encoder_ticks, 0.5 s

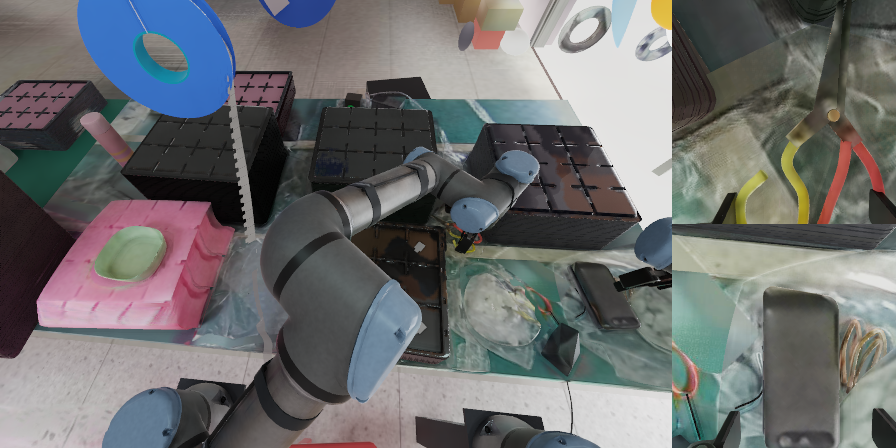R joints -115 -88 -124 -54 93 -32, 346 -622 119, 8 1 -100, 12 -99 0, 87. L joints -133 -142 -59 -69 91 -103, 503 -306 14, 1 1 -100, 87 -49 0, 87. Camera 66 1 750, 53 9 -84, 9 -99 -4
743,1047,637,1432,3102,1684,87,539,433,1377,1261,3080,872,87

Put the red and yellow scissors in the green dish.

743,1047,637,1432,3102,1684,88,540,430,1376,1264,3080,869,83
